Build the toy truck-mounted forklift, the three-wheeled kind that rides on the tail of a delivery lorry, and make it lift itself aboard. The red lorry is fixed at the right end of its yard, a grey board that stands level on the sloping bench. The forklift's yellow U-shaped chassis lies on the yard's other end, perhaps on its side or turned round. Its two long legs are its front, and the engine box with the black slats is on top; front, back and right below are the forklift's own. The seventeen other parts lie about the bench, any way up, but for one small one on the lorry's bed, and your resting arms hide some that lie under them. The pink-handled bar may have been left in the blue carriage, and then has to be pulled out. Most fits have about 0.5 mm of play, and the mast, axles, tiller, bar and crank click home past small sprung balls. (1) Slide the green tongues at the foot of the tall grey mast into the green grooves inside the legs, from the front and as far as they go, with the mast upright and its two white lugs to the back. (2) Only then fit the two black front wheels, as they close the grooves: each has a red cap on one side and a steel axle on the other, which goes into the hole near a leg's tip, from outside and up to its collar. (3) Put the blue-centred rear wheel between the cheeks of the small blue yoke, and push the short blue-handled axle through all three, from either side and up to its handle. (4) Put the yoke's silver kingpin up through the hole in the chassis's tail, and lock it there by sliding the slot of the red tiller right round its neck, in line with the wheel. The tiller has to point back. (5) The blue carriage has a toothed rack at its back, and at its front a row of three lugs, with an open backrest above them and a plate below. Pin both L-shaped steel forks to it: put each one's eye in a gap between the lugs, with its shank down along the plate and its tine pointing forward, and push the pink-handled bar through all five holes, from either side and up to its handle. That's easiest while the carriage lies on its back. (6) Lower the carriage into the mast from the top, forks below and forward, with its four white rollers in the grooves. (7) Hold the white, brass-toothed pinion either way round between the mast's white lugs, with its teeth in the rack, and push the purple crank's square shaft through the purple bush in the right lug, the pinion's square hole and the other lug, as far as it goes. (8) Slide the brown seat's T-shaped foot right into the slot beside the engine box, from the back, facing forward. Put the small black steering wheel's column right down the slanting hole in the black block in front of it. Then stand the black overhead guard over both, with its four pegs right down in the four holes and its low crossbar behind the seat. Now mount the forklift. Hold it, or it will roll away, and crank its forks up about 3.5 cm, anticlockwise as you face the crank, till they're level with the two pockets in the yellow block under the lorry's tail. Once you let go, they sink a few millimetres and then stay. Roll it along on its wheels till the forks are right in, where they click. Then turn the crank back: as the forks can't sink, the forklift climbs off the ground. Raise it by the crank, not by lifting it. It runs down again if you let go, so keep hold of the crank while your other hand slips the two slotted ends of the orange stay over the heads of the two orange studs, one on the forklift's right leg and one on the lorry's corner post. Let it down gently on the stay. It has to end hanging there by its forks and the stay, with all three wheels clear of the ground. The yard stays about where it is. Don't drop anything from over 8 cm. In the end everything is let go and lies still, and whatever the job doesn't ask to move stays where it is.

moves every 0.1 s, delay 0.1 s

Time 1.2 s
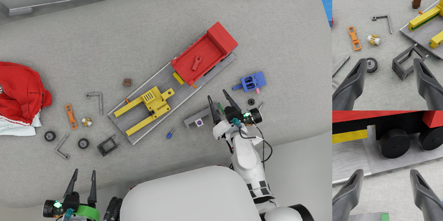C583 R538740290465527590593496537042e561713211 L452725237509534593600500491041e463697160

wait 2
R503500497e502500497
R512498490499500501500e508498489
R523495480497499501500e515495479
R528491471497497501500e520490471
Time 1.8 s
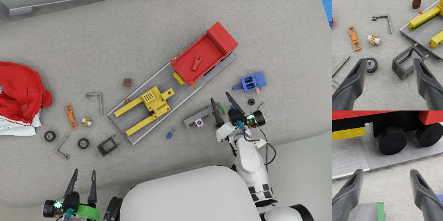C583 R543739285464529589592498538042e564711206 L452726237509534593600500491041e463697160

R528486465497495500500e523485467
R524481463497492499500e524481466
R517478463497490499500e523478469
R509478467497489498500e520477474
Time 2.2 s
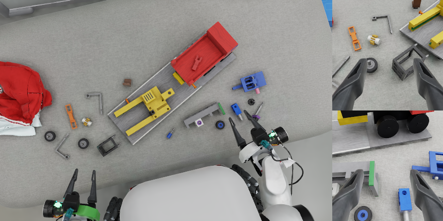C583 R552732272456531584589500546042e572706196 L452725237509534593600500491041e463697160

R503481474497490498500e515480481
R501488484498494499500e509487489
R500496493e503495495
hold
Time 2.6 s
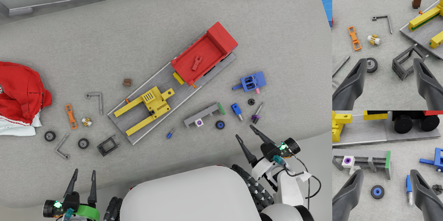C583 R553726263447534578583500556042e577699188 L452725237509534593600500490041e463697160

hold
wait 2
L501500501e500501501
L503501505501501501500e499503503
L507502510503503502500e499507507
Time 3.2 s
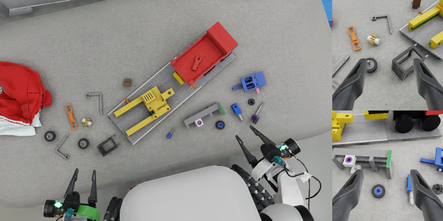C583 R553725263447534578583500556042e577699188 L452726238509534594600500490041e463697161

L510503515505504503500e498510511
L514503520506505504500e498513514
L518502525507506505500e498515518
L523500529509508506500e497516522
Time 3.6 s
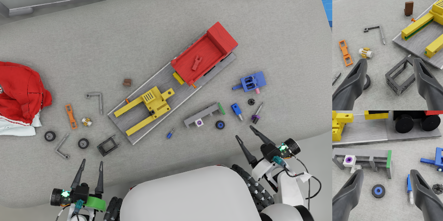C583 R553725263447534578583500556042e577699188 L457727245514528595598507484041e462701165

L528497532510510508500e497516525
L532494534512512511500e497516529
L538491534515514513500e496515532
L543488533516516514500e496513535
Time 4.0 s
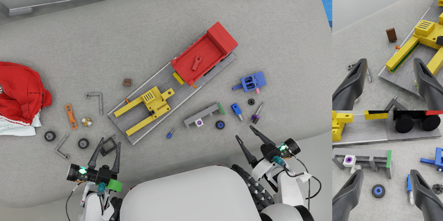C583 R553725263447534578583500556042e577699188 L470726258526516595592525470041e461708176

L547485531518518517500e496510538
L550482528521519519500e495507541
L553481522523521521500e495504542
L554483515526523524500e496500543
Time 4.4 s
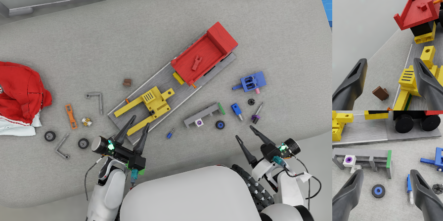C583 R553725263447534578583500556042e577699188 L491720269550501587571558459041e459711192

L553486509528525526500e496496543
L550491503528526529500e496492543
L544497498529526530500e496488542
L536504494530527531500e497484540
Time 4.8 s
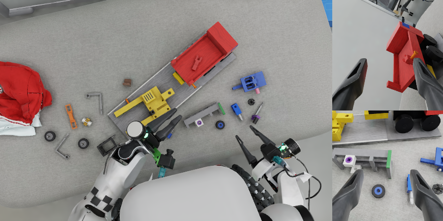C583 R553725263447534578583500556042e577699188 L513716272579497561524593473041e457709210

L527512492530528533500e497481538
L516519494530528534500e498478535
L504523497529527535500e498476532
L492525501527525536500e498475528
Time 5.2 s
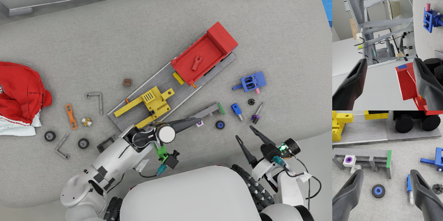C583 R553725263447534578583500556042e577699188 L522723268594522527473595517041e456701225

L481525507525523536500e498474525
L471523513523522535500e499473522
L464518518521520534500e500474519
L461512521519517533500e500475516
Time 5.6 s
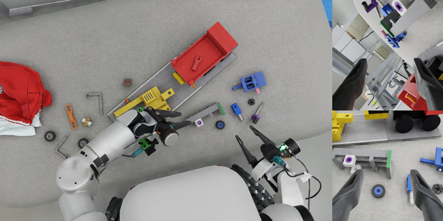C583 R553725263447534578583500556042e577699188 L510735272573568511443551565041e455690235

L460507523516514531500e500477513
L461501523513511527500e501479510
L465497521511509523500e500482508
L470495518509507519500e500485506
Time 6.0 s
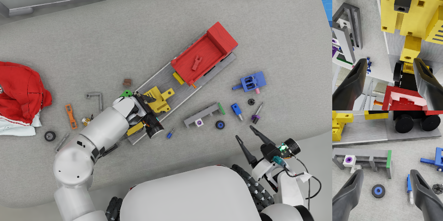C583 R553725263447534578583500556042e577699188 L494737281542589516444512582041e455681240

L479495513507505513500e500489504
L489496508504502507500e500494502
L496498504501501503500e500498501
L499499502
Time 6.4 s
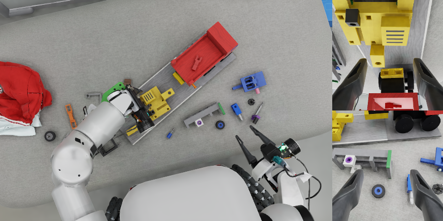C583 R553725263447534578583500556042e577699188 L488736284532593520447500585041e455678241

hold
hold
hold
L501506501e502504500
L500518500e508511499
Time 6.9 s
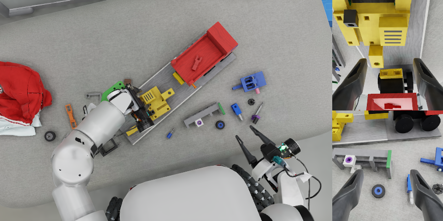C583 R553725263447535578583500556042e577699188 L488737285531593520447499585041e456679241

L501521498e509513499
L501512498e505507499
L501503499
hold
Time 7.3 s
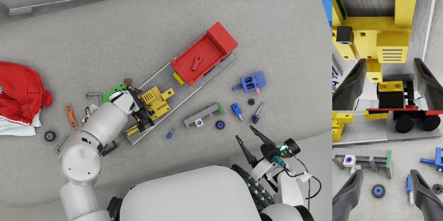C583 R553725263447535578583500556042e577699188 L488742284531593520447499585041e459682241

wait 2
L500502500
L500502501501499499500
L501503502
L500502501
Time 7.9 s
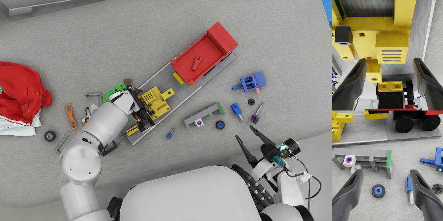C583 R553725263447535578583500556042e577699188 L488742285531593521446499584041e459682241

L501502500
L501503500
L502503500
L502503500
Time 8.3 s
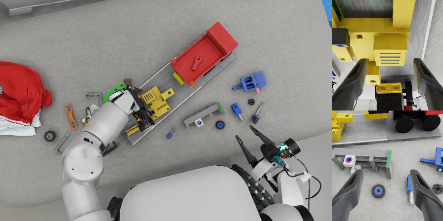C583 R553725263447535578583500556042e577699188 L488743285532593521446499584041e460683241

L501503501
L501503501
L501504500
L501504500
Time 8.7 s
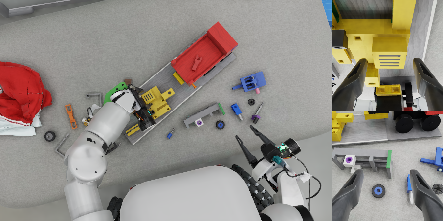C583 R553725263447535578583500556042e577699188 L488744286532592521446499584041e461684241

L501503500
L502503500
L501503500
L501503500
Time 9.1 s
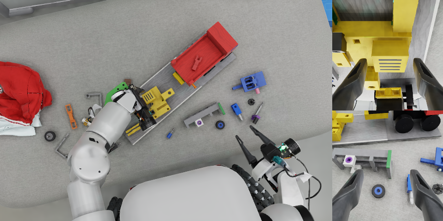C583 R553725263447535578583500556042e577699188 L489745286532592521446499584041e463685241

L501504501
L502504500
L502503500
L501502500
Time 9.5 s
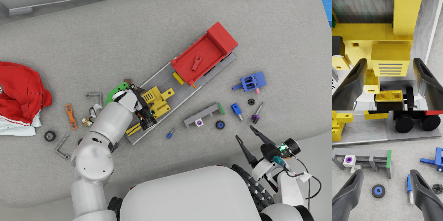C583 R553725263447535578583500556042e577699188 L489747286532592521446499584041e465686241

L501502500
L501503500
L501503500
hold
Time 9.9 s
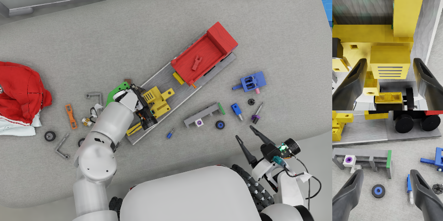C583 R553725263447535578583500556042e577699188 L490747286532592521446499584041e466686241

hold
hold
hold
L500500500500500500460
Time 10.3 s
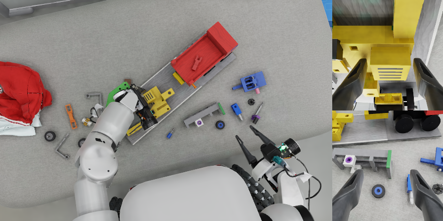C583 R553725263447535578583500556042e577699188 L490748286532593521446499584041e466687241

L500500500500500500460
L500500500500500500474
L500500500500500500474
L500500500500500500473
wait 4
L500497500
L500494500
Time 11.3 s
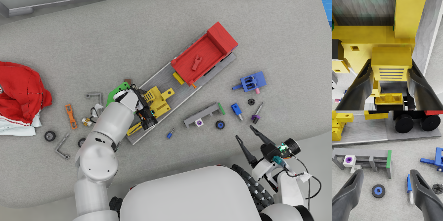C583 R553725263447535578583500556042e577699188 L490748286532593521447500585028e466686241

L499489501
L499486502
L498486502
L499488502
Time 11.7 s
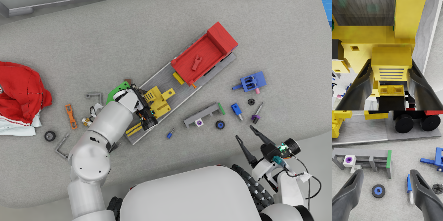C583 R553725263447535578583500556042e577699188 L490744286532593520447500585028e463684241

L499493502
L499497502
L499498501
hold
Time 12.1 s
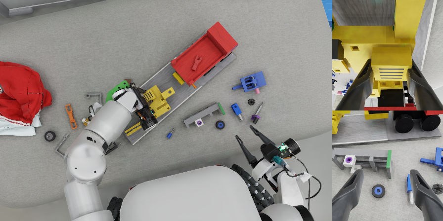C583 R553725263447535578583500556042e577699188 L490742286532593521447499585028e461682242

L499499501
L499499502
hold
hold
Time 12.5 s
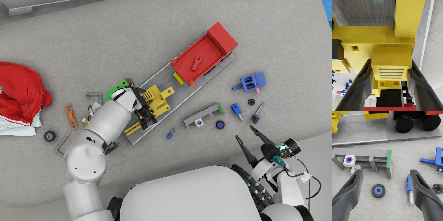C583 R553725263447535578583500556042e577699188 L489742286531593521446499584028e461682242

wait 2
L503499500500500498490e500499500
L506497500500497495490e498499500
L510494500501494491490e495498499
L513491500502490486490e491496499
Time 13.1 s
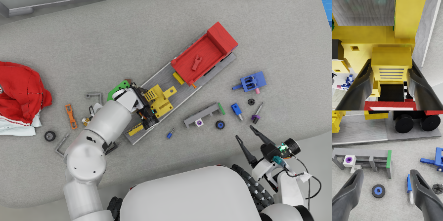C583 R553725263447535578583500556042e577699188 L492741286536590522444502583028e461682242

L514490500501486483490e490495499
L512488500501483482490e489494498
L509487499500481483490e487493498
L504488498498478484490e487493497
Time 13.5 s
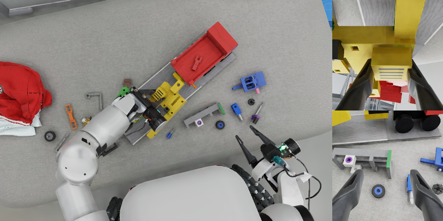C583 R553725263447535578583500556042e577699188 L498735286553578534429518568028e456680241

L498490497497475486490e486493496
L491493494496474489490e485492495
L486497490494475493490e486492495
L482501487493475497490e487492495
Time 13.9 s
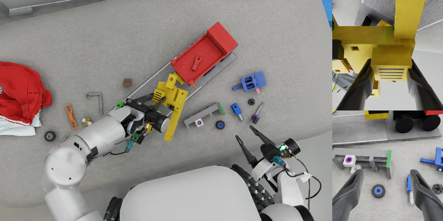C583 R553725263447535578583500556042e577699188 L497732284551570550414537537028e451677239

L479503484492477501490e487492494
L477504480491480504490e488493494
L477505479491482506490e489493494
L479505479492486506490e491494495
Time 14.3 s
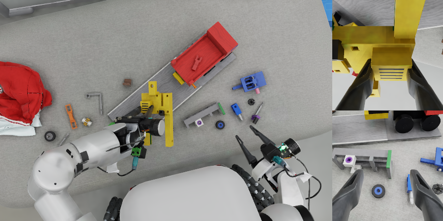C583 R553725263447535578583500556042e577699188 L489733276532577555407537502028e446674237

L482504481493490506490e492495495
L486502486495493506490e494497496
L492501492497496503490e497498498
L497501497e499499499
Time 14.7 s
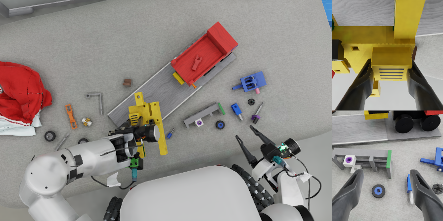C583 R553725263447535578583500556042e577699188 L483734269518584551405529486028e443672236

hold
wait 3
Le500500500
L499500502500497499490e501501500
L499501505500494498490e502502501
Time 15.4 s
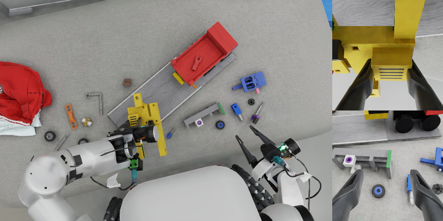C583 R553725263447535578583500556042e577699188 L482734269517585551406529483028e443672236

L501501508501492497490e504503502
L502501509501490497490e505503503
L501502511500488496490e506503504
L501502513500486495490e507504504
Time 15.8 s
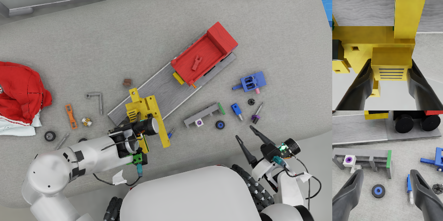C583 R553725263447535578583500556042e577699188 L482735273513584553410533471028e444673236

L500502514501484495490e508504504
L499502514501482494490e508505504
L498502514501479494490e509505504
L497503514500477495490e510506505
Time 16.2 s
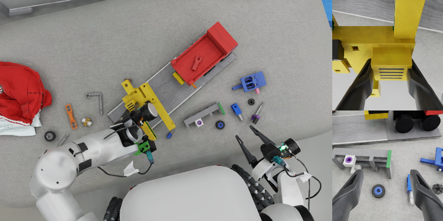C583 R553725263447535578583500556042e577699188 L481735279505582557424540449028e448674238

L496503513500476495490e511506505
L495504511499475495490e511506504
L494505508498474495490e511506504
L494505504498473496490e512506504
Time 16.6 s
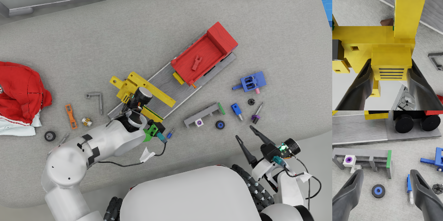C583 R553725263447535578583500556042e577699188 L478737284490583555451544425028e452677240

L494505501496472497490e512506503
L495506498495472497490e513507503
L497507494494472497490e512506503
L499507490492473497490e512506502
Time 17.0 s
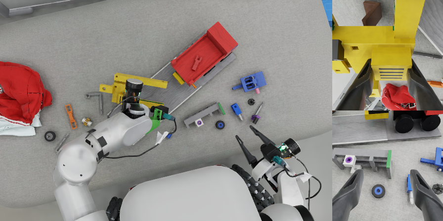C583 R553725263447535578583500556042e577699188 L475739284472587541490540409028e457679241

L500507487491474497490e512506502
L502507485490475497490e511505501
L504505484489477498490e511505501
L507504483489479498490e511505501
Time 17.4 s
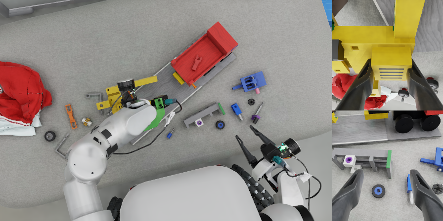C583 R553725263447535578583500556042e577699188 L475742277464593512532524409028e462682242

L508504482489481498490e510504500
L509503483489483498490e508504500
L509501485490485498490e507503500
L509500486491488497490e506502500
